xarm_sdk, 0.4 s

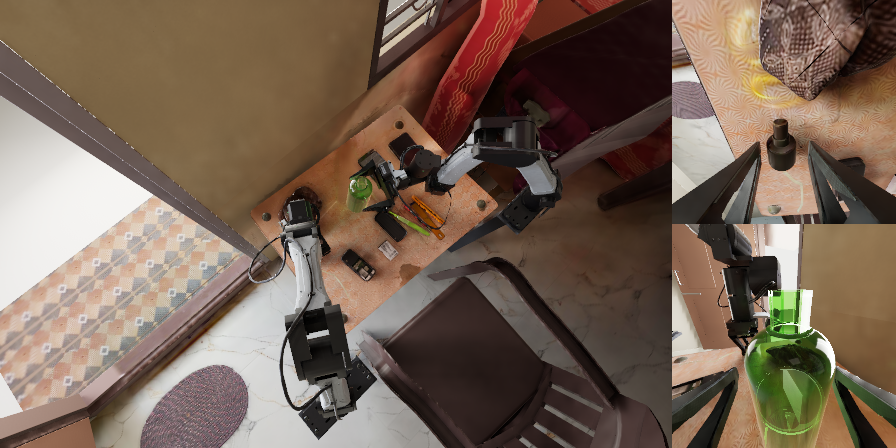R 354 -9 102, 37 93 4, 93 -37 1, 98. L 327 207 32, 0 0 -100, -15 -99 0, 51. Camera 161 262 958, 19 -18 -96, -67 -74 0
right.set_servo_cartesian([353.9, -9.5, 101.5, 18.8, -87.8, -130.8])
right.set_gripper_position(850)
left.set_servo_cartesian([327.2, 207.4, 31.9, -179.8, 0.1, -8.7])
left.set_gripper_position(440)

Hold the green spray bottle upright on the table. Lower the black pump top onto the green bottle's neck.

right.set_servo_cartesian([359.4, -6.1, 95.9, -15.2, -88.1, -97.7])
left.set_servo_cartesian([323.2, 210.4, 22.9, -179.3, 0.8, -9.2])
left.set_gripper_position(434)
